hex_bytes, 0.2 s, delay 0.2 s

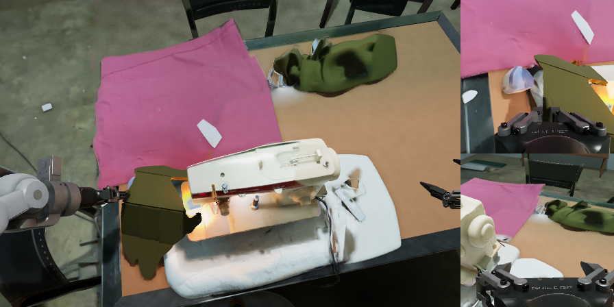R 466 646 286, -41 58 70, 85 -3 52, 102. L -283 809 285, 39 86 34, 91 -42 2, 12. Camera 948, 0 89 46, 100 0 0

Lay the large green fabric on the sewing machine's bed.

8008008008008008000007B27F58247F57FE7F4FFF
